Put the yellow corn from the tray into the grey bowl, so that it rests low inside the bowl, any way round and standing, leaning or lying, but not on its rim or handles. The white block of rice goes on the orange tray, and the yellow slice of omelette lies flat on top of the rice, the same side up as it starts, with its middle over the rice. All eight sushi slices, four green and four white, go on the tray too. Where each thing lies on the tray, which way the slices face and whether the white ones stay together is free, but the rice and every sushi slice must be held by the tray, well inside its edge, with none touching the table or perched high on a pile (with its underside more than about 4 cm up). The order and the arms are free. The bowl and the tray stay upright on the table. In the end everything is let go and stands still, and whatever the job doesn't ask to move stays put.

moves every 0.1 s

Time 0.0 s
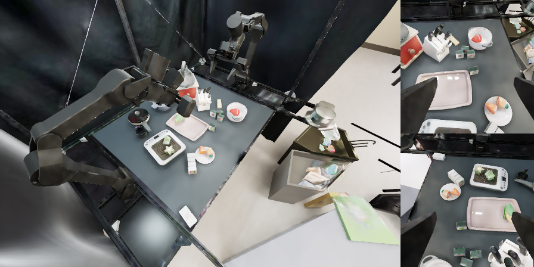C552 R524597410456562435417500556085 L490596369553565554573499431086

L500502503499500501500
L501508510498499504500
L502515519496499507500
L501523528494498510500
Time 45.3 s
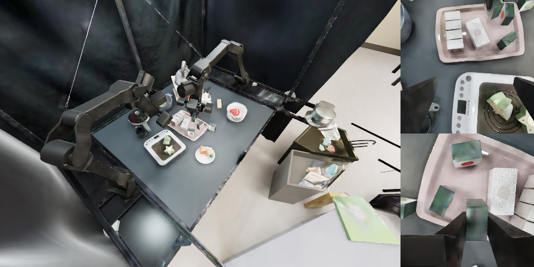C552 R495653401490598481405496530018 L459634380530590533573500432086

R499510500
R500513500
R500514500
R499513500
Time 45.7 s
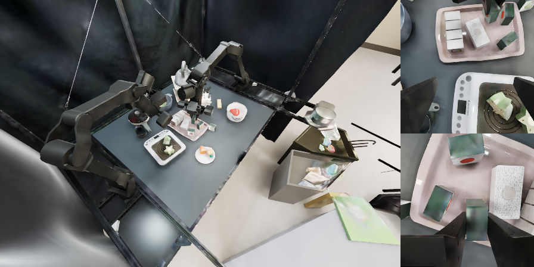C552 R494658401489598481405496530018 L459634380530590533573500432086

R500513500
R500509500
R500505500
R500503500
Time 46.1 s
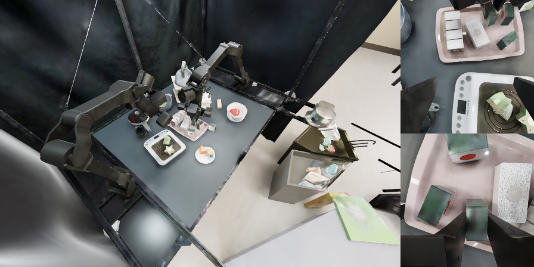C552 R494661401489598481405496530018 L459634380530590533573500432086

R500502500500500500517
R500502500500500500517
R500501500500500500511
hold
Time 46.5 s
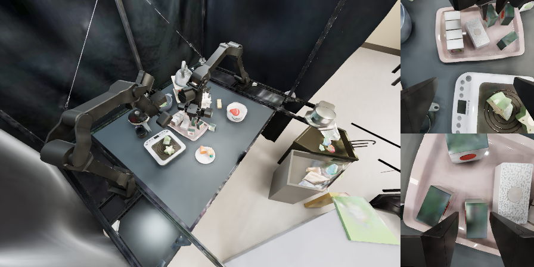C552 R494661401489598481405495530033 L459634380530590533573500432086

R505481499495505501500
R509459499490511502500
R507468498492509502525
R502488500497503501525
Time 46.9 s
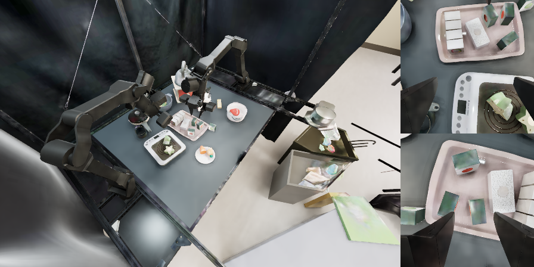C552 R497651401485595473408497540052 L459634380530590533573500432086

R500502501500500500513
hold
hold
hold
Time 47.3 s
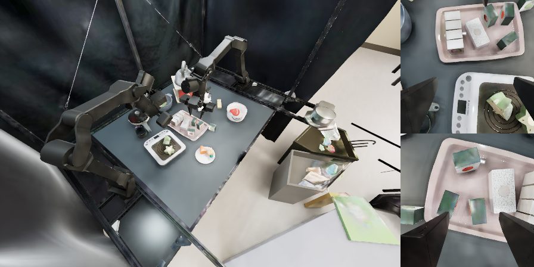C552 R496651401485595473408496540056 L459634380530590533573500432086

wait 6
R506501496
R522504488498501500500
R539509481496502500500
R550511479495503500500
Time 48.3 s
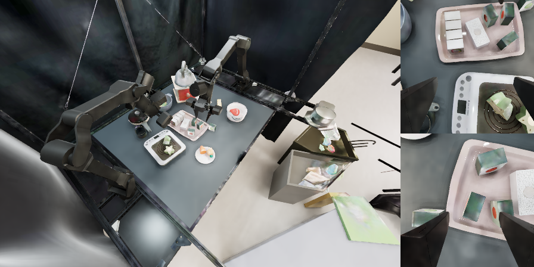C552 R507653396484594470409498542056 L459634380530590533573500432086

R547510484495504500500
R532508491497503500500
R513503496
R502501500
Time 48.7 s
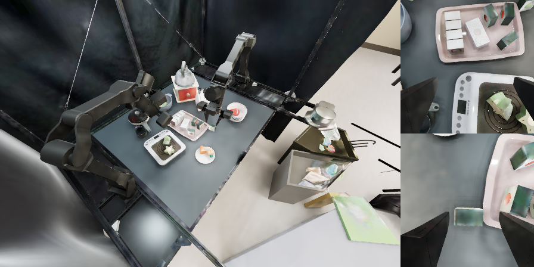C552 R518656392483593467410499545056 L459634380530590533573500432086

hold
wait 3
R504503498
R507506497500502500500
R506511498
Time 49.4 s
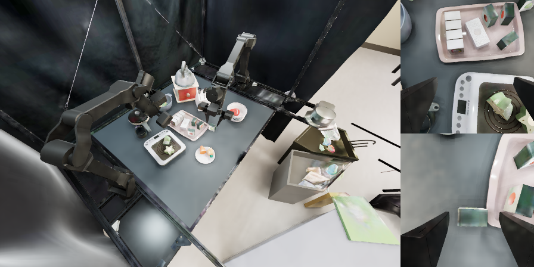C552 R520657392482593467411499546056 L459634380530590533573500432086

R501512499
R500514500500501499500
R500513500
R500510501500501500471
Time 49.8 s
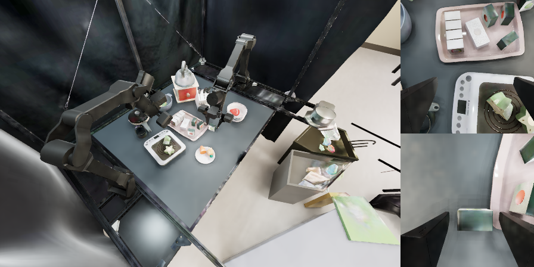C552 R520662392482593467412499547050 L459634380530590533573500432086

R500507501500501500471
R500503500500500500483
R501502500501500500494
R500502500501500500494
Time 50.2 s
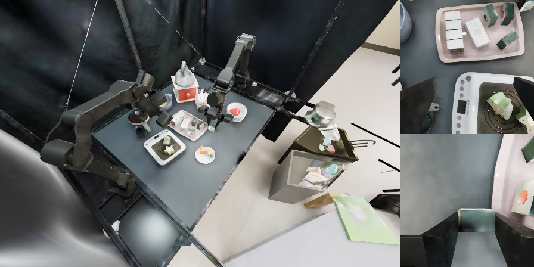C552 R520662391482593467412499547033 L459634380530590533573500432086

R500501501500500500494
R499491501500500500504
R498480501
R482471496497500502500
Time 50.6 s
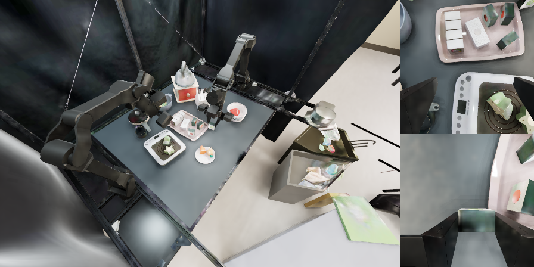C552 R518658392481593467412499547033 L459634380530590533573500432086

R467469493494501505500
R460469492493501506500
R461471492493500505500
R477483495496500503500
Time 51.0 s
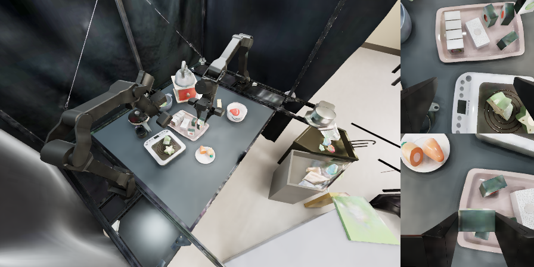C552 R504647389475588460412497548033 L459634380530590533573500432086

R493494498
hold
hold
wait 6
R495503500
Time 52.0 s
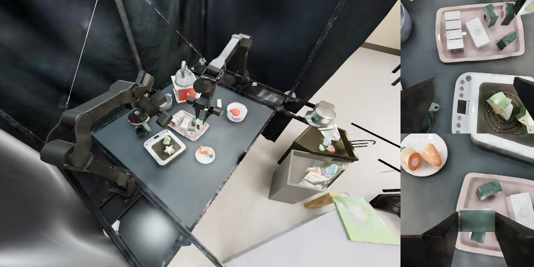C552 R503647389475588459412497548033 L459634380530590533573500432086

R492507499
R491510499501499500500
R491510499
R492511498
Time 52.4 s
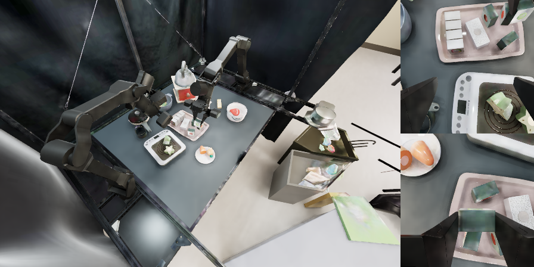C552 R500651388475588460412497548033 L459634380530590533573500432086

R492510499500500499500
R494512500
R495512499
R496513499
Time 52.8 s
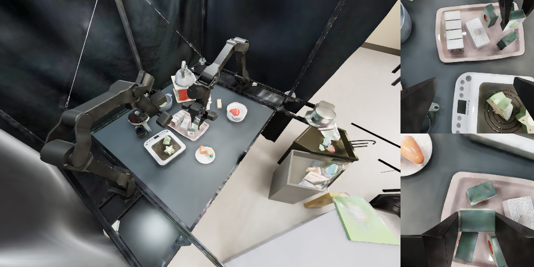C552 R497655388476588460412498548033 L459634380530590533573500432086

R498514499501500499500
R499515500
R499514500
R500510500
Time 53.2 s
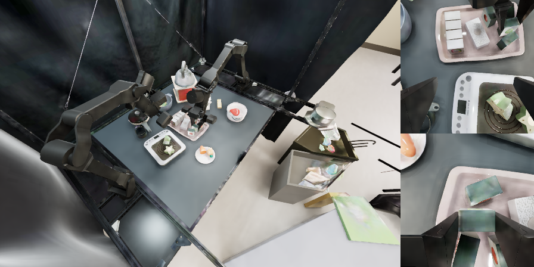C552 R497661388476589461412498548033 L459634380530590533573500432086

R500505500
R500502500500500500516
R500501501500500500516
R500501501501500500511
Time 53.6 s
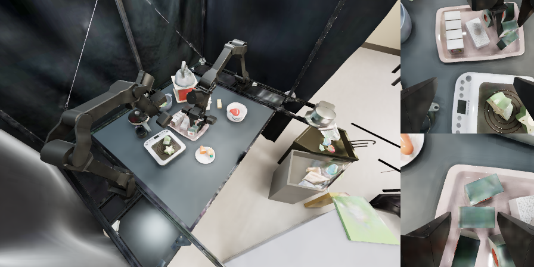C552 R496661388476589461412498548050 L459634380530590533573500432086

R500502501
R500487500
R501473500
R516465502499497500500
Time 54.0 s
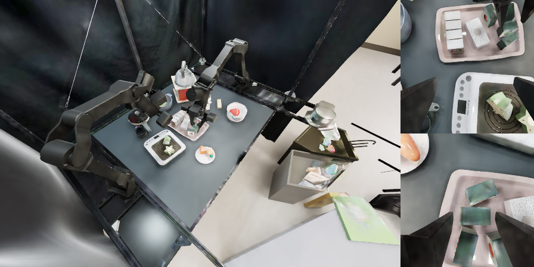C552 R497655388477589461412498548047 L459634380530590533573500432086

R530465504498494501500
R540468505498493501500
R542468505497492501500
R542467506497492501500
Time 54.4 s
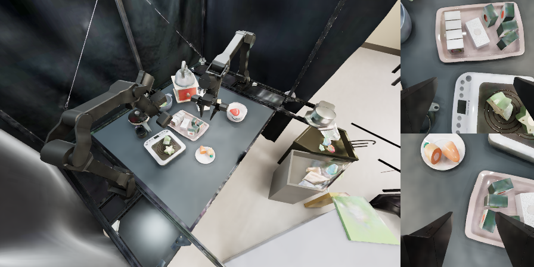C552 R512641390479587456408498539047 L459634380530590533573500432086

R542467506498492500500
R543468506498492500500
R543468506498492501500
R542467505497493501500
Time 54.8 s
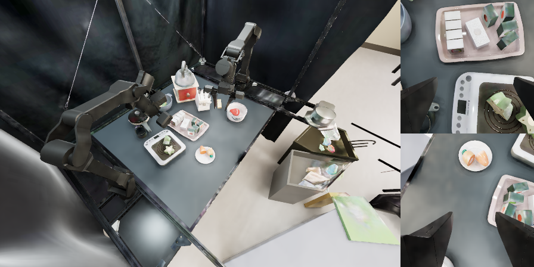C552 R527629391483585451404498529047 L459634380530590533573500432086

R542467506497493500500
R525480504499496500500
R508493501
hold
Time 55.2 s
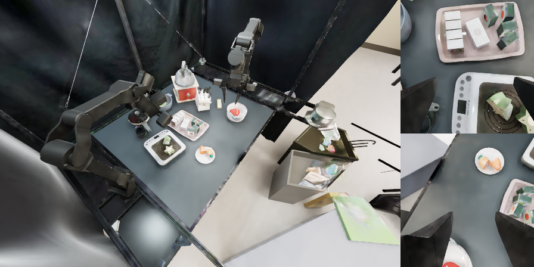C552 R538620393486584448403498523047 L459634380530590533573500432086

hold
hold
hold
R499501503
R498505511500502500500
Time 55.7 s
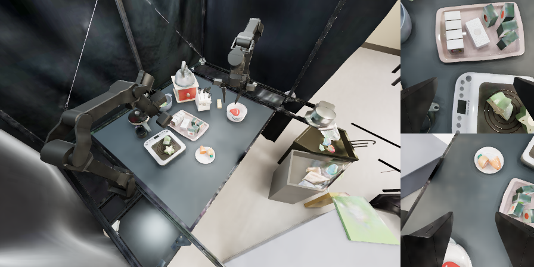C552 R537621394486585449403498524047 L459634380530590533573500432086

R497510521501504500500
R497514530501506499500
R497519538501508499500
R498524544501510499500
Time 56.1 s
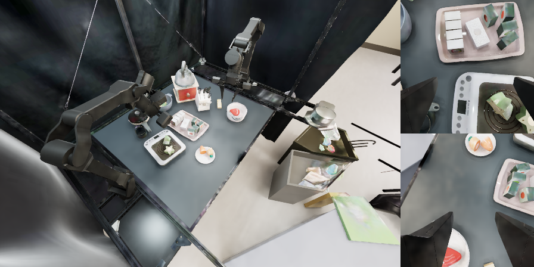C552 R536627406482585451405499533047 L459634380530590533573500432086

R499529547502510499500
R501533549502510499500
R503536549502511499500
R506537547501511499500
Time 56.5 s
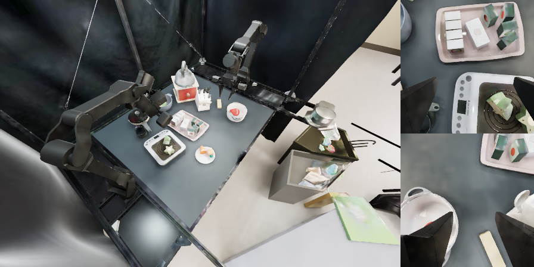C552 R537640426476587456411499546047 L459634380530590533573500432086

R507537542501510499500
R507535536501508499500
R507531530501507499500
R506523522501506499500
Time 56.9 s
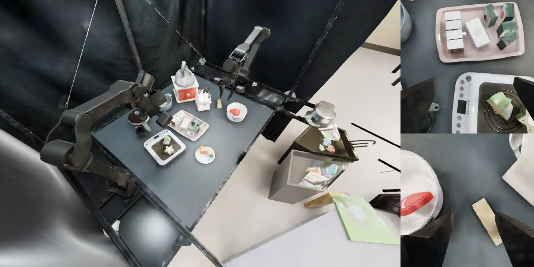C552 R540652440473588460417500556047 L459634380530590533573500432086

R503514513501504500500
R501505505
hold
hold
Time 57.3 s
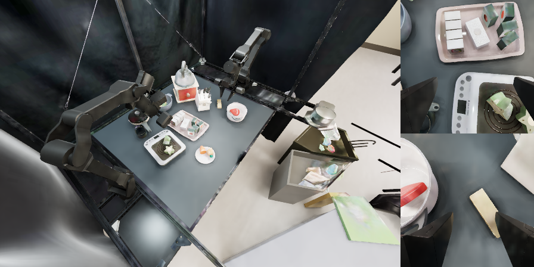C552 R541655442472588461418499558047 L459634380530590533573500432086

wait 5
R496505501500494500500
R494508503500489500500
R493510503500486500500
R494510502500486500500
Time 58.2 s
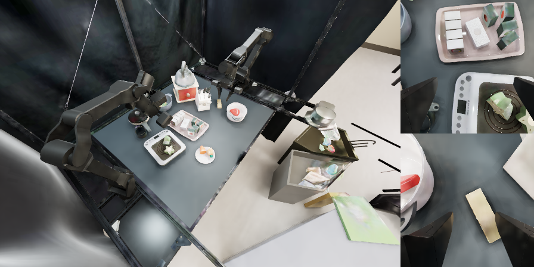C552 R538658443477588458411499546047 L459634380530590533573500432086

R492510502500487500500
R493510503500487500500
R492510503500487500500
R493511503500487500500
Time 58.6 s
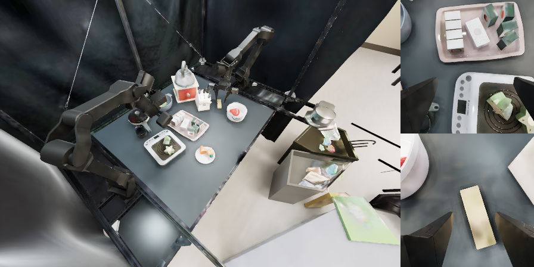C552 R535662445486588455405500530047 L459634380530590533573500432086

R495511502500489501500
R497511500500492501500
R499509500500496500500
R499505500
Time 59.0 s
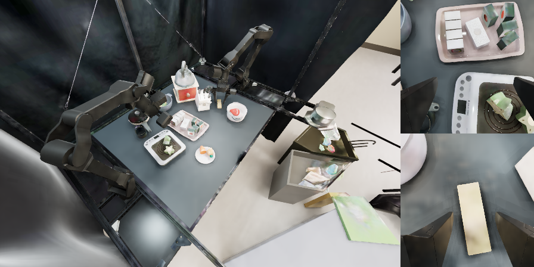C552 R534666445489588453402499521047 L459634380530590533573500432086

R500502500500500500468
R501502499500500499468
R501501500500500499481
R500500500500500500492
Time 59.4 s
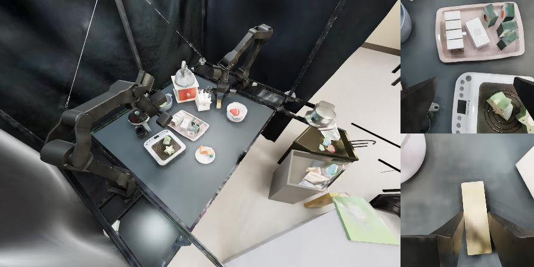C552 R534666445489588453402499521024 L459634380530590533573500432086

R500500499500500500493
R500500500500500500493
R500485500
R501470500
R499461496
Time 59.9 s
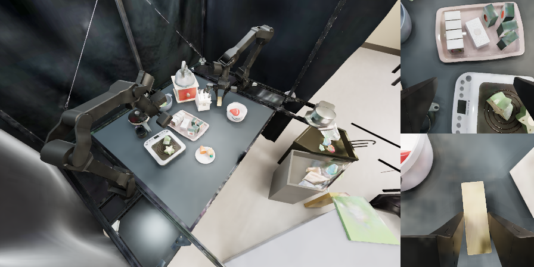C552 R534659445490588454402500521024 L459634380530590533573500432086

R499462493
R497462478499503501490
R496462466499506500490
R495461459499507500490
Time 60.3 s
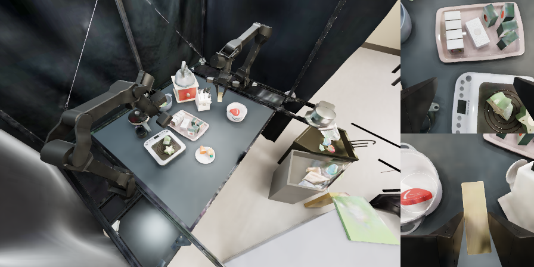C552 R533644435487587453403499526023 L459634380530590533573500432086

R494462460499507500490
R494462460499507501490
R495462460499507501490
R495461460499507500490
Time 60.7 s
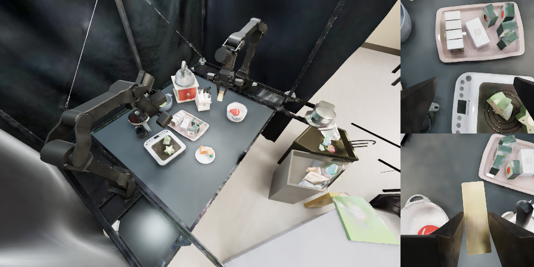C552 R531629418482587454406499534023 L459634380530590533574500432086

R494461460499507500490
R496476476500504501490
R499492492
hold
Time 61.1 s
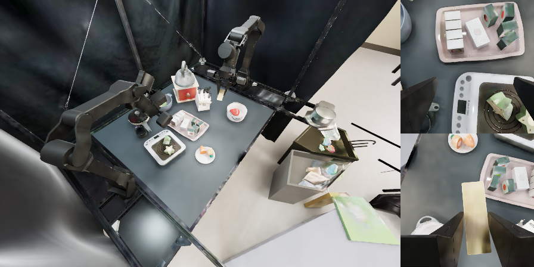C552 R530621410479587455408498539023 L459634380530590533574500432086

hold
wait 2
R495502497
R482508489
R463518480
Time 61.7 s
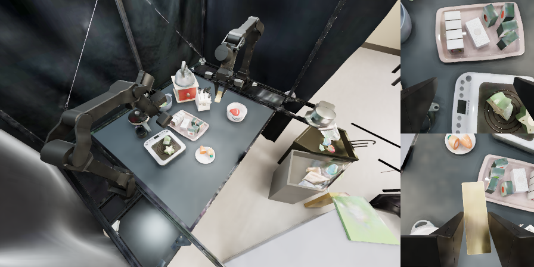C552 R525624407479587455408498539023 L459634380530590533574500432086

R446529475
R434540476500501500490
R429548481
R430552488499501501490
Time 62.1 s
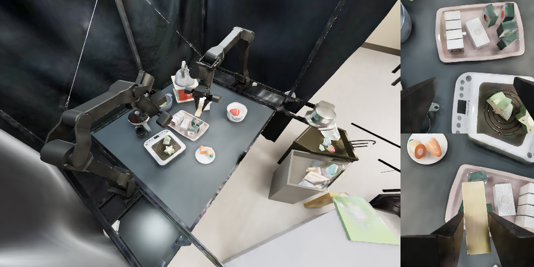C552 R499641399479587456408499540023 L459634380530590533574500432086

R437550495
R450542499
R469527500500501501490
R488511501
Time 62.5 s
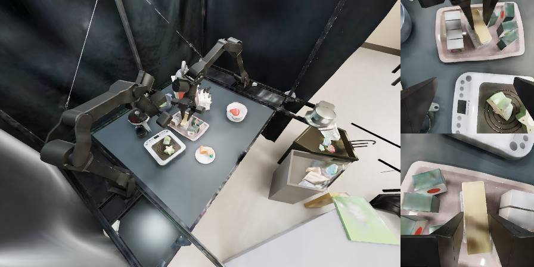C552 R482657399478587456409498541023 L459634380530590533574500432086

R498500500
R500499500
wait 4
R499505499
R499510499
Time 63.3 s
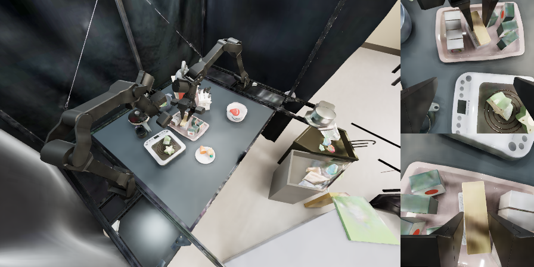C552 R482658399478587455409498541023 L459634380530590533574500432086

R499508500
R500505501
R500502500500500500515
R500501500500500500515
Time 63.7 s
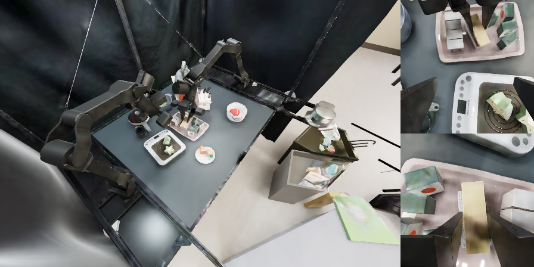C552 R482659399478587456409498541033 L459634380530590533574500432086

R500501500500500500512
hold
R504481503500502499500
R506460507500505499500
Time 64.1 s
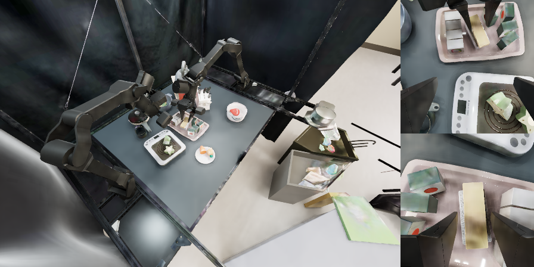C552 R482658399478587456409498542037 L459634380530590533574500432086

R510448509499508500540
R513450511499510500540
R515452514499511499535
R514451514500512500514
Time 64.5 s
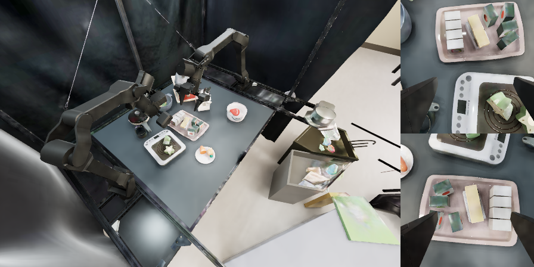C552 R487635404472587459417500555083 L459634380530590533574500432086

R508470508500507500500
R503490503
hold
hold
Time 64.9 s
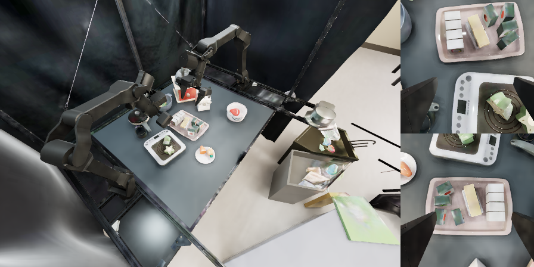C552 R488629406470587460419499559084 L459634380530590533574500432086

hold
hold
hold
hold
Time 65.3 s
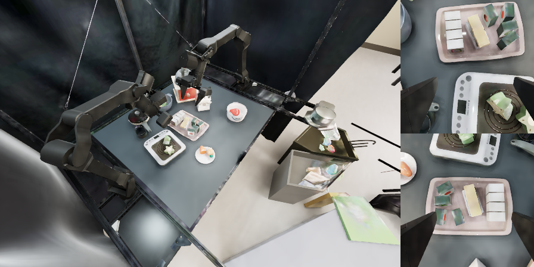C552 R489629405470587460419499559084 L459634380530590533574500432086

hold
hold
hold
hold
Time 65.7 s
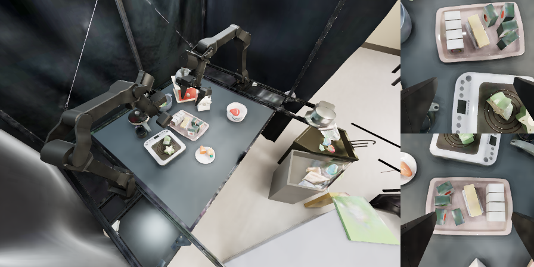C552 R489629405470587460419499559084 L459634380530590533574500432086

hold
hold
hold
hold
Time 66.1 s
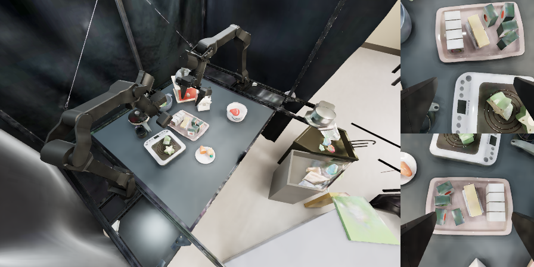C552 R489629405470587460419499559084 L459634380530590533574500432086

done
